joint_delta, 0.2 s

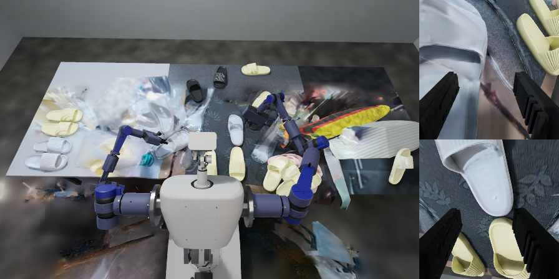R joints 21 61 39 -64 75 94 46, 609 -292 175, 0 31 -95, -34 -89 -29, 36. L joints 7 68 -65 -84 -78 85 14, 492 272 125, 5 -76 -65, -69 -49 53, 40. Camera -183 -27 1412, 48 0 -88, 1 -100 1

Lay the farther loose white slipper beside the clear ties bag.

R500500500499500500501501 L500500500500500500500499
